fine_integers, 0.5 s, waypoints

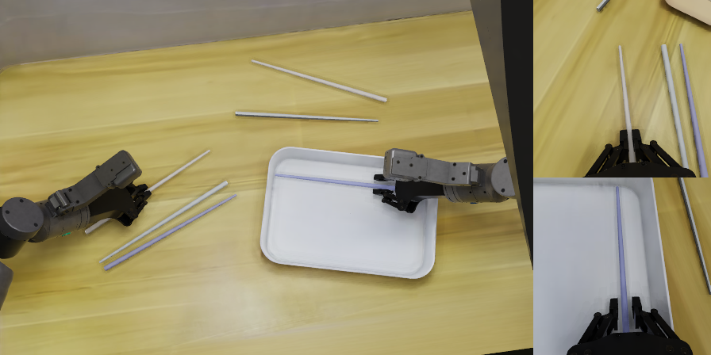R 386 -234 22, 24 62 -74, 96 -24 11, 17. L 427 161 12, 30 -62 -73, -90 -44 1, 6. Camera 150 -11 1100, 25 -3 -97, -13 -99 0
38646,-23366,2235,-20482,-16678,-8841,1671,42719,16079,1235,22134,-13728,8703,587

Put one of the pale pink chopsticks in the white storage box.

39311,-23494,5692,-20480,-16679,-8825,1659,42792,12788,3707,22045,-13799,8638,0
